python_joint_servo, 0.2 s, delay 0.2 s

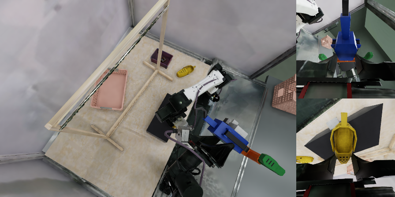R joints 60 107 101 -83 -9 -93, 186 -5 155, -12 9 -99, 46 89 3, 54. L joints -41 46 67 8 65 -94, -6 84 495, -32 -93 21, -29 30 91, 62. Camera 206 209 1007, 14 -27 -95, -89 -46 0
right.servo_j([1.040, 1.864, 1.767, -1.457, -0.152, -1.627])
right.gripper.move(0.054)
left.servo_j([-0.721, 0.809, 1.161, 0.132, 1.128, -1.649])
left.gripper.move(0.062)

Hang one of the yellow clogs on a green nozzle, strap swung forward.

right.servo_j([1.045, 1.874, 1.695, -1.397, -0.128, -1.637])
right.gripper.move(0.013)
left.gripper.move(0.022)
